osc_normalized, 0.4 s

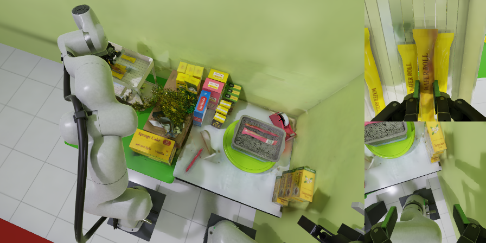R 149 -369 506, 25 -7 -97, -26 -96 0, 91. L 599 620 253, 0 1 -100, -100 10 0, 24. Camera 107 26 1134, 33 12 -93, 34 -94 0

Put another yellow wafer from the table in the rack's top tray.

[0.000, 0.000, 0.000, 0.000, 0.000, 0.000, -1.00, -0.004, 0.002, 0.000, 0.000, 0.000, 0.000, 0.48]
